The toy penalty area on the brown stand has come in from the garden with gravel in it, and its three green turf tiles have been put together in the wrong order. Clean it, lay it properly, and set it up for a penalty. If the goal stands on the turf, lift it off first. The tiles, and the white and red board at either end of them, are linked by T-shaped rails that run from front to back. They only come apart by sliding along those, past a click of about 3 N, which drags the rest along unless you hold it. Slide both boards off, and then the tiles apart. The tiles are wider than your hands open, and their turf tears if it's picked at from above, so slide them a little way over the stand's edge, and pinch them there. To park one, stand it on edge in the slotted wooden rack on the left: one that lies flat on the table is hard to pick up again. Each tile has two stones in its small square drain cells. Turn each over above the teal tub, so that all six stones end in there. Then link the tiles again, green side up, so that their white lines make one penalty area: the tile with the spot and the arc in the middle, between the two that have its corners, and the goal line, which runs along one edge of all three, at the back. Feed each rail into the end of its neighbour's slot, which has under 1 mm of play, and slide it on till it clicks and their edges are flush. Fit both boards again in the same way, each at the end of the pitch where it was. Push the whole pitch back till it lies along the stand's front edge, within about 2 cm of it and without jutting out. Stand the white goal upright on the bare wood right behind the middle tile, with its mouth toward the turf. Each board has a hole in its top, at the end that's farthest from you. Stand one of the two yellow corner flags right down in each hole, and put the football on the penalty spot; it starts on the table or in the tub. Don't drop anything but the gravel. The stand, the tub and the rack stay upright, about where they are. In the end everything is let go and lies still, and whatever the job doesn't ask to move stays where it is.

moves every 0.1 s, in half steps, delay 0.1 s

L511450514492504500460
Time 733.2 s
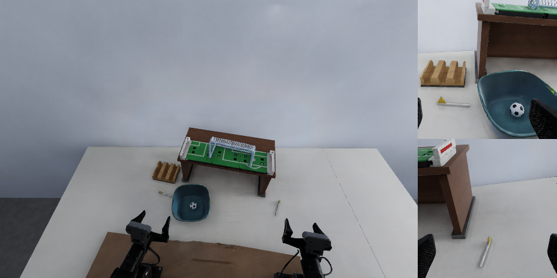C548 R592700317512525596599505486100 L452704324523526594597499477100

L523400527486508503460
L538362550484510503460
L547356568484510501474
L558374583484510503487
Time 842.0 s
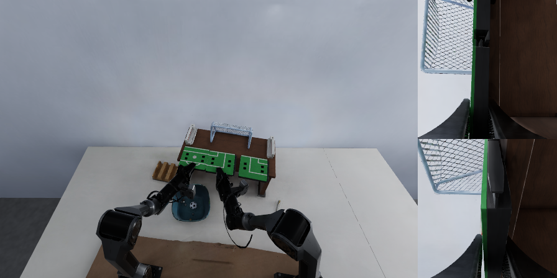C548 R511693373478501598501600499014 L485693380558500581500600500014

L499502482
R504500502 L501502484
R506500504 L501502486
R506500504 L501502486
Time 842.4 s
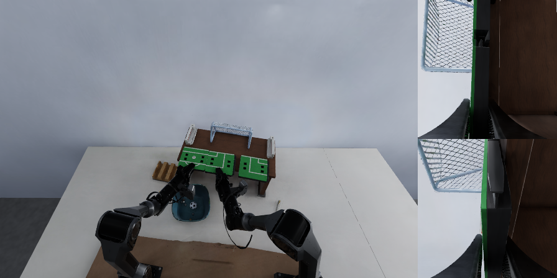C548 R511693372478501598501600499014 L484693379558500582499600500014

R506500504 L503502486
R506500504 L503502488
R506500504 L503502488
R506500504 L503502486
R506500504 L503502486
R506500504 L503502488
R506500504 L503502488
R506500504 L503502486
R506500504 L503502486
R504500504 L503502488
R504500504 L503502488
R504500504 L503502486
R504500504 L503502486
R504500504 L503502488
R504500504 L503502488
R504500502 L503502486
R504500502 L503502486
R504500502 L503502488
R504500502 L503502486
R504500502 L503502488
R504500502 L503502488
L503502486
L503502486
L503502484
L503502482
L501502482
L503502482
L503502482
L503502484
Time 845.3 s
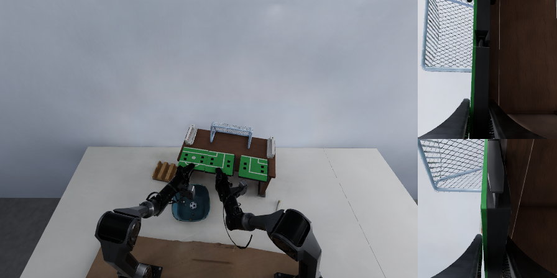C548 R511693372478501597501600499014 L484693379557500582499600500014

L503502484
L503502484
L503502484
L503502484
L503502484
L503502488
L504502490
L504502490
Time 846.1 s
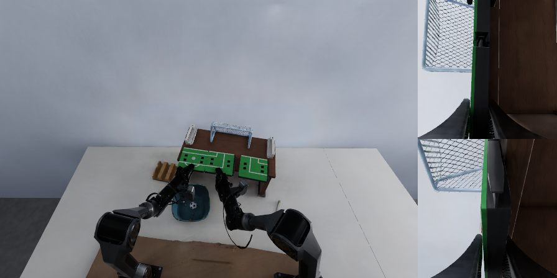C548 R511693372478501597501600499014 L484693378557500582500600500014

L504502492
L504502494
L504502496
L504502498
L506502500
L506502502
L506502504
L506502506
L506502508
L506502508
L504502510
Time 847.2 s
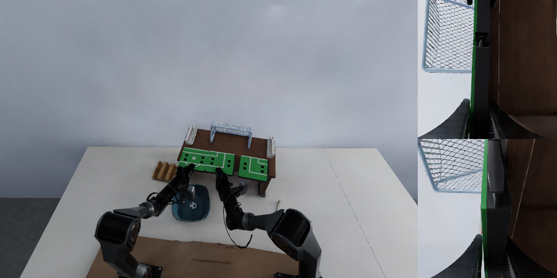C548 R511693373478501598501600499014 L484693379558500582499600500014

L502502510
R496500498 L503502512
R496500496 L503502512
R494500496 L501502514
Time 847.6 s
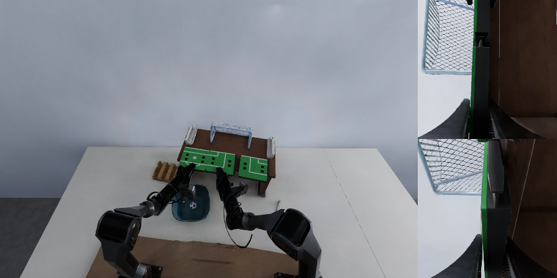C548 R512693373479501598501600499014 L485693379559500581499600501014

R494500496 L499502512
R492500496 L498502510
R490500496 L496502510
R490500494 L496502510
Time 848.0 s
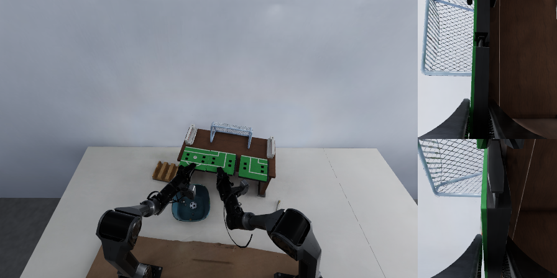C548 R512693373480501598501600499014 L485693379559500581499600501014

R490500496 L496502510
R490500494 L496502510
R490500494 L496502510
R490500494 L496502508
R488500495 L494502506
R488500495 L494502506
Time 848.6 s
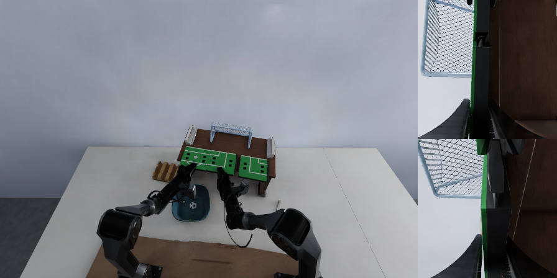C548 R513693373480501598501600499014 L486693380560500580499600501014

R488500493 L494502506
R488500495 L494502506
R486500493 L494502508
R486500493 L494500510
R486500493 L495500512
R486500493 L493502512
R484500491 L493500512
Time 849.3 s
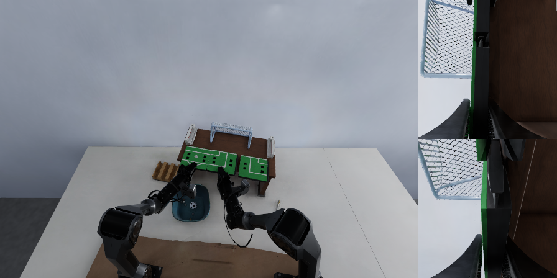C548 R513693374481501598501600499014 L487693381560500580499600501014

R482500491 L491500512
R482500491 L490502510
R482500491 L488500511
R479500489 L488502509
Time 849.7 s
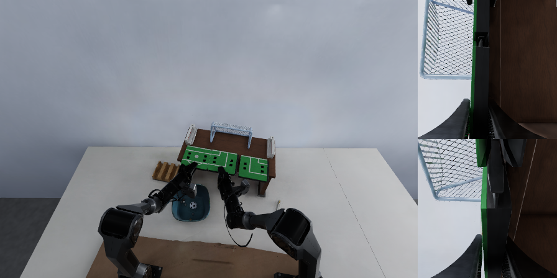C548 R514693374481501598501600499014 L487693381561500579499600501014

R479500489 L488500509
R479500489500494500490 L488500509
R479500489500494500490 L488502509
R479500489500494500490 L488502509
R479500485500494500490 L488502511
R479500481500494500490 L488502511
R479500481500494500490 L488500511
R477500481500492500490 L488502511
R477500483500492500490 L486502511
R477500483500492500490 L486500511
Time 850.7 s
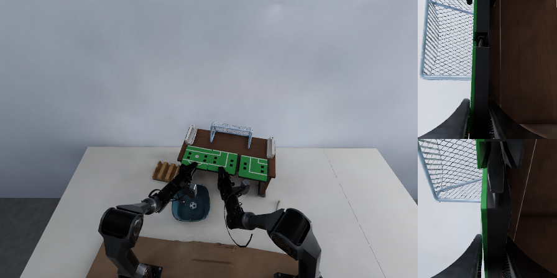C548 R514693374482501598501600499014 L487693381561500579499600501014

R477500483500492500490 L486500511
R477500483500492500490 L486500511
R477500483500492500490 L486502511
R477500483500492500490 L486502511
R475500479500492500490 L486500509
R475500477500492500490 L486502507
R475500475500492500490 L486502507
R475500473500492500490 L486502505498494500490
R475500475500492500490 L486502505
R475500477500492500490 L484502505498494500490
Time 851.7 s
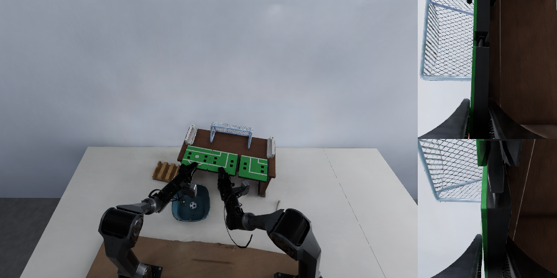C548 R514693373483500598501600500014 L488693381561500579499600501014

R473500479498490500490 L484502507498494498490
R473500479498490500490 L484502507498494498490
R473500479498490500490 L484502507498494498490
R473500479498490500490 L484502507498494498490
R473500479498490500490 L484502507498494498490
R473500479498490500490 L484502507498494498490
R477500481498492500490 L484502507498494500490
R477500483498492500540 L484502507498494500540
R477500483500492500540 L484502507500494500540
R475500483500490500532 L490500502500496500532
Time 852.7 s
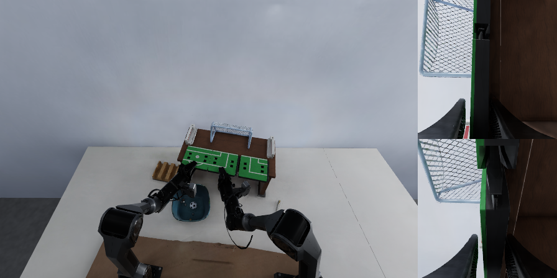C548 R515694373484501599501600499042 L483693383557500582500600500042

R469496485500490500512 L514500491500504502512
R467496486500488500500 L521502487500508502500
R467496488500488500500 L521502487500508502500
R467496488500488500500 L523502485502508502500
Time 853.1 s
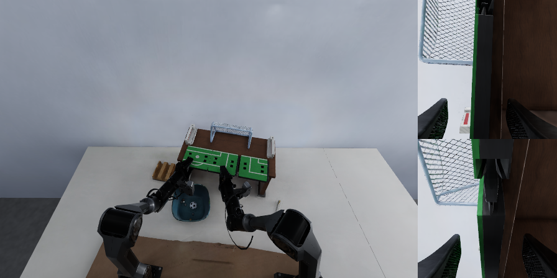C548 R516694372485501599501600499053 L482693384555499583501600500054

R467496488500488500500 L523502485502508502500
R476496449496486500500 L558500463502510502500
R484496413490482500500 L595500439502512502500
R511478405490478504500 L622500422500512502500
R540462418490478510500 L628502418500512502500
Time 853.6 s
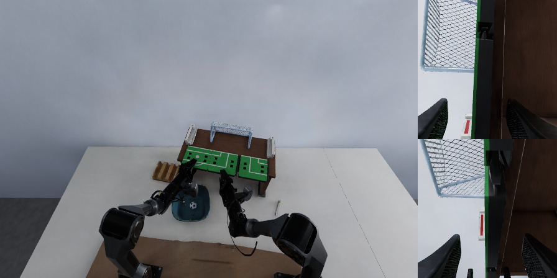C548 R517692362479504598502600497053 L491692379556499583501600501054

R573450438491480514500 L629502424500510502500
R590446452493478516500 L629504428500510504500
R604456465495486512500 L631504438500512504500
R611466473496492506500 L636502449500512504500
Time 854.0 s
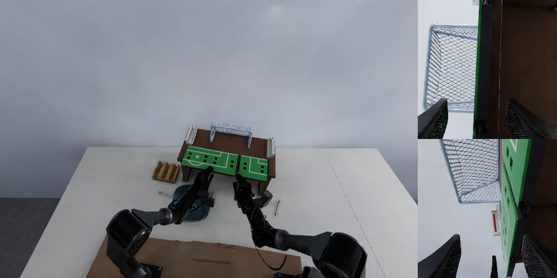C548 R535682355474504596492600494053 L510692370558499582501600500054

R617482476494502500500 L640502459502512504500
R623492478492508494500 L640502463502512504500
R625506470489516488500 L631502472502510504500
R626518464487522485500 L621502476500510504500
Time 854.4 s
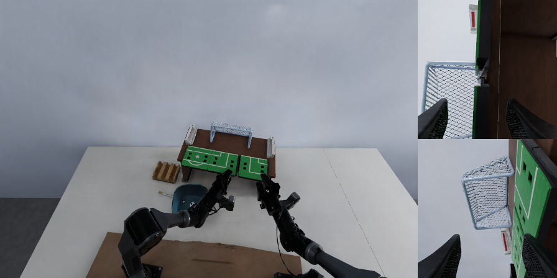C548 R559677352482505598491599493053 L530692368559499580501600500054

R626530454483528481500 L607502479502510504500
R626538446481532479500 L597502481502512504500
R578532462485520485500 L593502480502512504500
R531522480490508490500 L591500480502512504500
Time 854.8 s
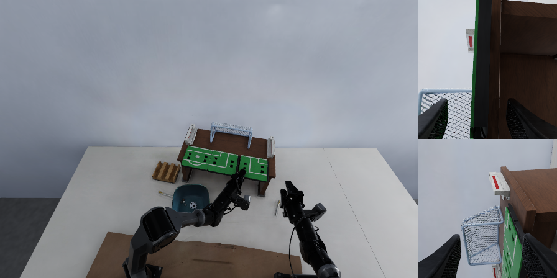C548 R581681345502512599498599488053 L543693369560499580501600500054

R500510496494498496500 L569500475502512504500
R494506498 L547500472502510504500
R494506500 L531500471504510504500
R494506500496498498500 L527500471504510502500
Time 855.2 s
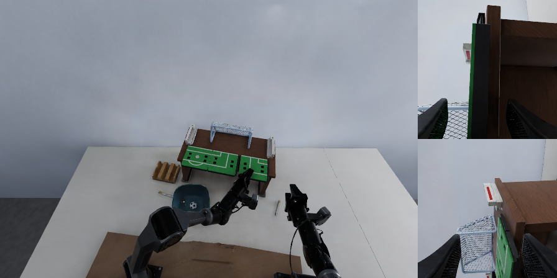C548 R582682344502513599499599487053 L549693370560500580501600499054

R494506500496498498500 L525498471504510502500
R494506500494498496500 L525496471504510502500
R494506500494498498500 L525494471504510502500
R492506500496496498500 L525494471504510502500
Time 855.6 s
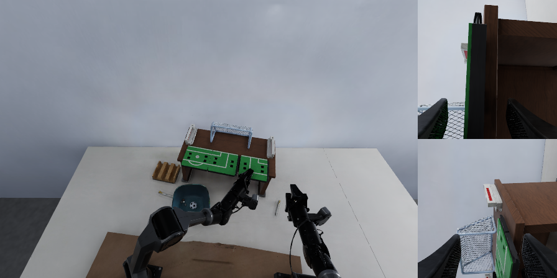C548 R582682344503514599499599486053 L549694370560501580500600499054

R492502502 L525494471504510502500
R492502502 L525494471504510502500
R492502502 L525494471504510502500
R492502502 L521496475504508502500
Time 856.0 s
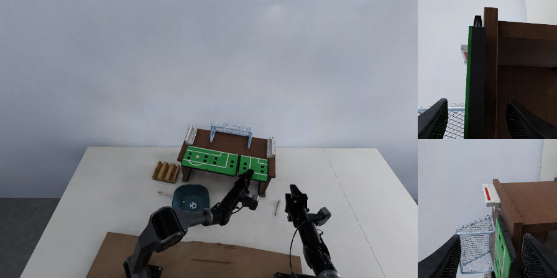C548 R582682344503513599499599487053 L550694368561501579500600499054

R492504502 L515496481504506502500
R492504502 L508496490
R492504502 L504496494
R492504502 L504496496
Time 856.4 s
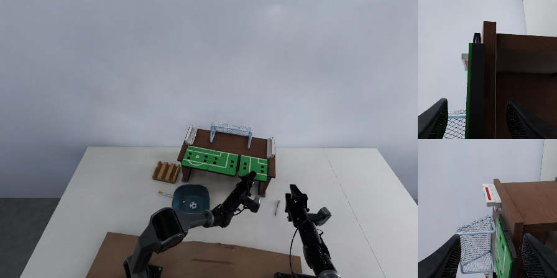C548 R582682344503513599499599487053 L551694367563500578500600500054

R492504502 L504496496
R492504502 L504496496
R492504502 L504496496
R494502502 L504496496
R494502502 L504496496
R496500502 L502498496
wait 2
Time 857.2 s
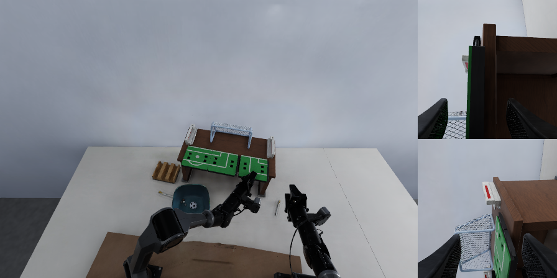C548 R581682344502514599500599486053 L552693366564500577499600501054

hold
L504496506
L511496512
L508496510
L504504508
L500510506
L500510506
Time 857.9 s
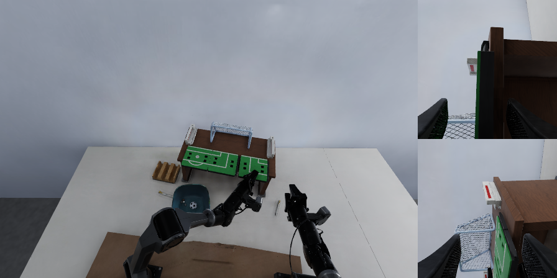C548 R581682344502514599500599486053 L553692367564498577501600502054

L498508506498500502460
L498508506498500502460
L498508504498500502461
L498508504498500500480
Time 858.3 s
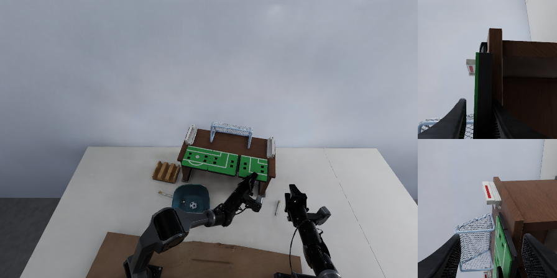C548 R581682344502514599500599486053 L553693367564499577500600501014

L498504504498500500488
L496502506498500500487
L496502506498498500488
L496502504
L498502504
L494478496
L493454486
L473450447
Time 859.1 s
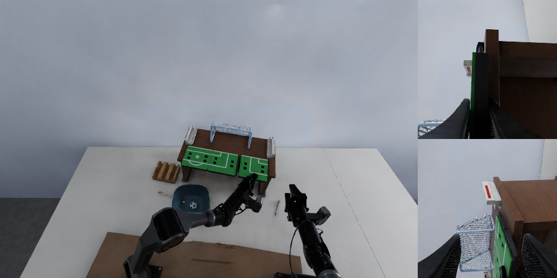C548 R581682344502514599500599486053 L554692366564501577498600500014

L456450414
R449498514502484504500 L427462403
R395496529504468510500 L408468412
R362492537507462512500 L385466449502494494490
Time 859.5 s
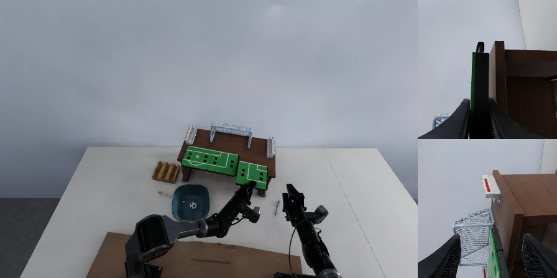C548 R573683345492514599500599486053 L545687351565503576497600499014

R356488539507464512500 L373464478502492492490
R356488539506470508500 L360466501500492492490
R356492539506476506500 L353472515498490494490
R356496537508482502500 L348482513498490496490
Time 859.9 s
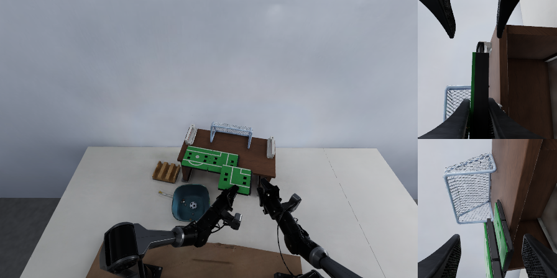C548 R547683351470513595499599486053 L523682348563502578499600498014

R358500537508488502500 L350496505496490498490
R360502537510496500500 L354510501496488498490
R362502537510500500500 L356516499496486500490
R364504539512508499500 L358518501496482500490
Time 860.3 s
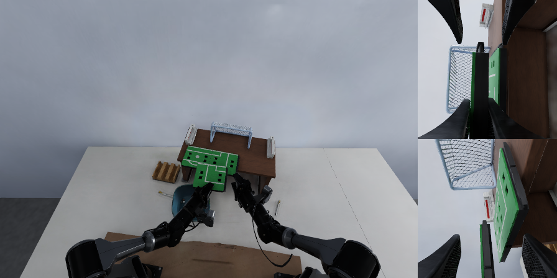C548 R521684357463509592500599490053 L499683348557504582499600496014

R366506540514512499500 L360520501496476500490
R370518536514518499500 L360520503496470502490
R373528532512522499500 L358522505494466504490
R404534535508520500500 L358526501494460504490
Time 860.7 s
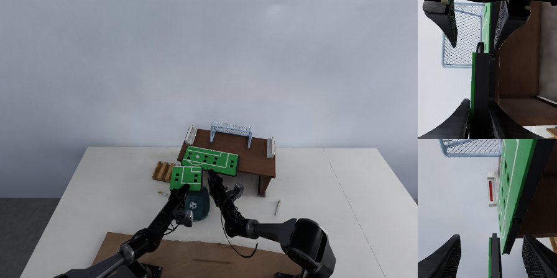C548 R496687363468503595500600497053 L475686349543507590498600494014

R434534539506516498500 L360530495494458506490
R466528552504512498500 L406522494496470504490
R483520561502508500500 L454510496498486500490
R498510546 L486500499
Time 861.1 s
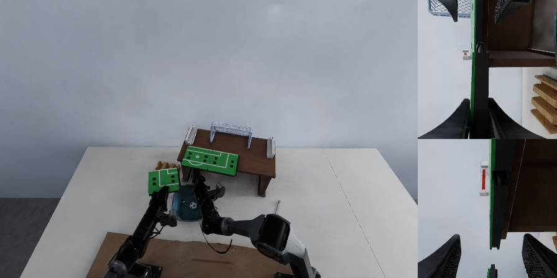C548 R485692369474501596500600499053 L458690348527511596496599490014

R507506528 L494496498
R506504510 L494496498
R504502506 L494494500
R504502506 L494496500
